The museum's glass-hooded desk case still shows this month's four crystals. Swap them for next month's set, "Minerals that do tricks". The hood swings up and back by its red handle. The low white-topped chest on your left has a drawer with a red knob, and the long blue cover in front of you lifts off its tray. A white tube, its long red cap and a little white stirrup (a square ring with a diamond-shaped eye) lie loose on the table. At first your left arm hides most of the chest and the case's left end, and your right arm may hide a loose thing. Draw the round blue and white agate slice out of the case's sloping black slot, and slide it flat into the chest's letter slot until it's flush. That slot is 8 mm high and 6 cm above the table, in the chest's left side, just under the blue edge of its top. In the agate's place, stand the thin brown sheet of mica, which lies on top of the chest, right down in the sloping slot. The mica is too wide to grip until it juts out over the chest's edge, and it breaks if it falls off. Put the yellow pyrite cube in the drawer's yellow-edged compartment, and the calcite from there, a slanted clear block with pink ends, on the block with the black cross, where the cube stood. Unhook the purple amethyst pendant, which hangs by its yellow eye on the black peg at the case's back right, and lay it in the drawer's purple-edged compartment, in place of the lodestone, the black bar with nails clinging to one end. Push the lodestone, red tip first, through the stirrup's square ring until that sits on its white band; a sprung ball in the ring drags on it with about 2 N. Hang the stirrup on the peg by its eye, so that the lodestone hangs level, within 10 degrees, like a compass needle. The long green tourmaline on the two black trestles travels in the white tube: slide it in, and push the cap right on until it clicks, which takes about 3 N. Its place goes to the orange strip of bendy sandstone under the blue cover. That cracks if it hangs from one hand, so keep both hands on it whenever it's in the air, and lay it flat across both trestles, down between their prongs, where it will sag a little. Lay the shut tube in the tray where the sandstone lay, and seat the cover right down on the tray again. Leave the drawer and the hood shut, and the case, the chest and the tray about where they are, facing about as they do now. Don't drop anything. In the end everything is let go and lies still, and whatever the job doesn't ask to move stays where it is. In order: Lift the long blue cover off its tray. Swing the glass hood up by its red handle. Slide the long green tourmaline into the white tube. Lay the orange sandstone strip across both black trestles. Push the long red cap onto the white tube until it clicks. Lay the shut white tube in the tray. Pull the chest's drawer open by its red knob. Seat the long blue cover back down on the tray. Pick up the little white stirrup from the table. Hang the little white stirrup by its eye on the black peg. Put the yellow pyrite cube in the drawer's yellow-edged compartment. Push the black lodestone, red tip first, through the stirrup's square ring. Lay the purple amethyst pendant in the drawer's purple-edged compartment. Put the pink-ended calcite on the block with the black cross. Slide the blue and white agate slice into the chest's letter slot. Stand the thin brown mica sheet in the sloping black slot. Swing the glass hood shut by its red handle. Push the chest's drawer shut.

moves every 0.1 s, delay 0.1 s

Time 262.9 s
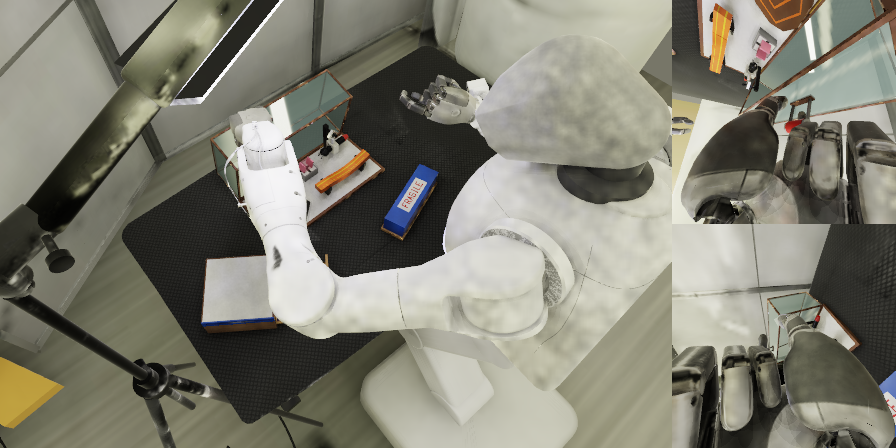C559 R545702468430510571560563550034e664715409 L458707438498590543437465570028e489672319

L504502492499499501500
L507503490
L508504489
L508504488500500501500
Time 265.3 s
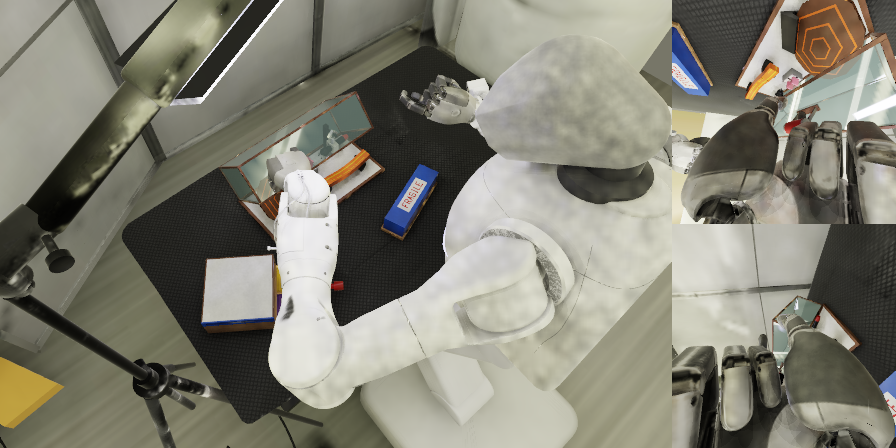C559 R545702468430510571560563550034e664715409 L477717415491590542440462570028e492670294

L504505494499500501500
L505508492
L506509492500500501500
L506510492
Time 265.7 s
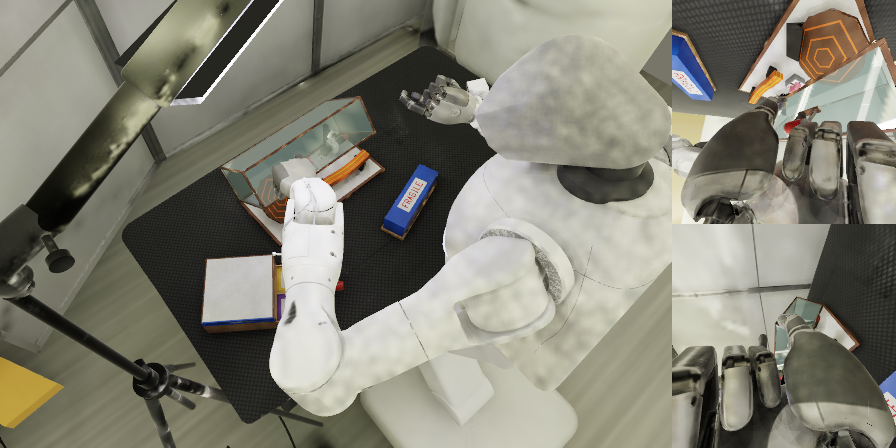C559 R545702468430510571560563550034e664715409 L479720413490590541440461570029e492669292

L506510491500500502500
L507510491
L507510491
L504506495
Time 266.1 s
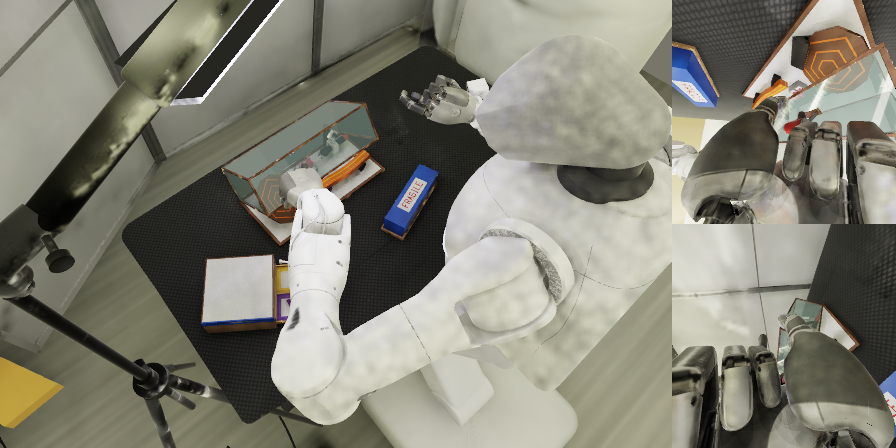C559 R545702468430510571560563550034e664715409 L482725409488590541441460570029e493669290

L503506496
L504509494500500502500
L505511493
L505511493
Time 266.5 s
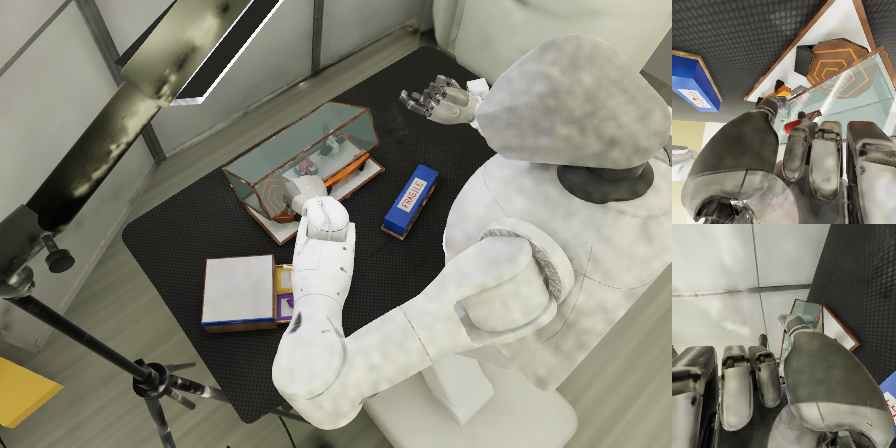C559 R545702468430510571560563550034e664715409 L484728407487590541441459570029e494669288

L506511493
L506512492500500501500e504507495
L505511493e505507495
L503507495
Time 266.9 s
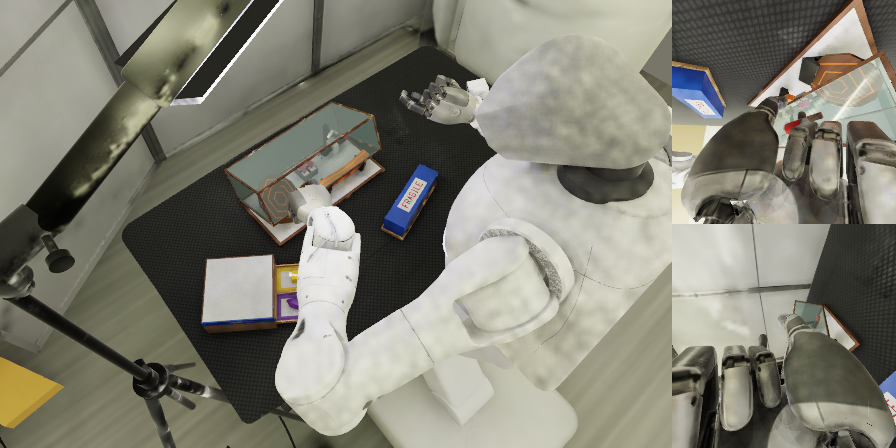C559 R545702468430510571560563550034e664715409 L486733404486590541442459570029e495671287

L503507496500500501500
L504510495
L504513495500500501500
L504513495
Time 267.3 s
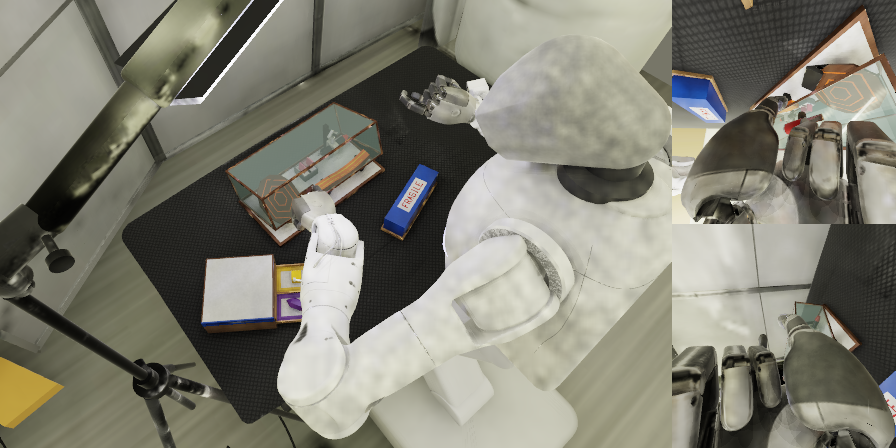C559 R545702468430510571560563550034e664715409 L488736402485590541442458570029e496672286

L504513495500500501500
L504512495500500502500
L504511496
L503508497
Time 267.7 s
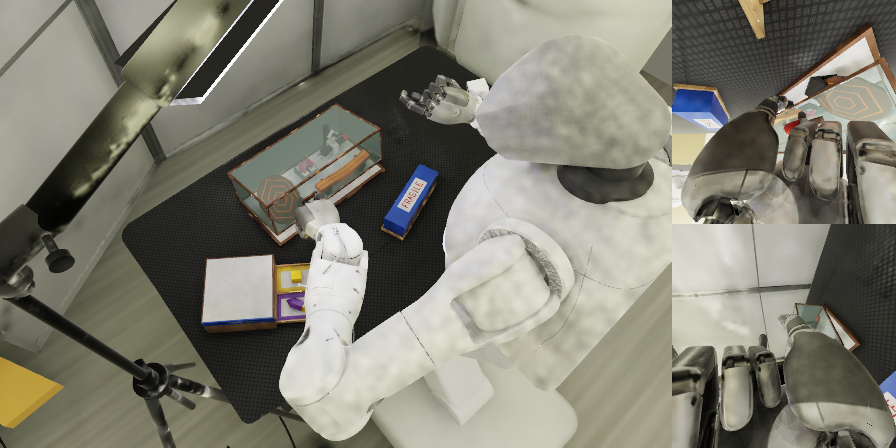C559 R545702468430510571560563550034e664715409 L489742400484590541443457570029e496674286

L502507497
L502509497e504508498
L503509497499500501500e505509498
L503509498
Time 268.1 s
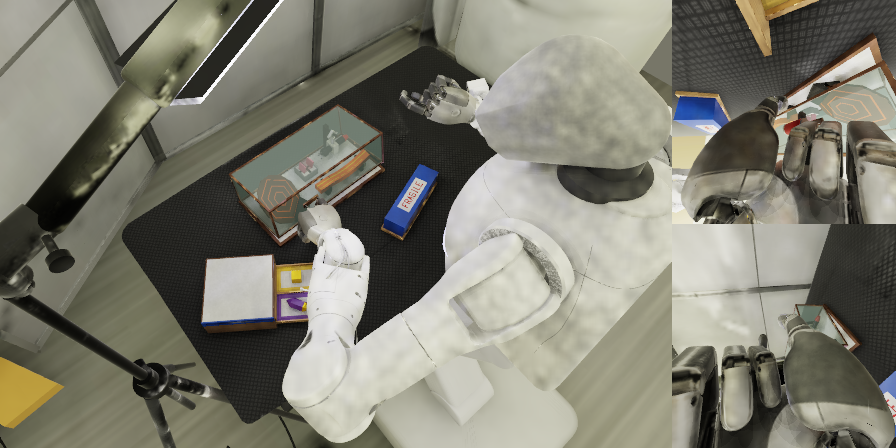C559 R545702468430510571560563550034e664715409 L490746399483590541443457570029e498676286

L502507499
L502506499
L501505499
L501505499501500501500
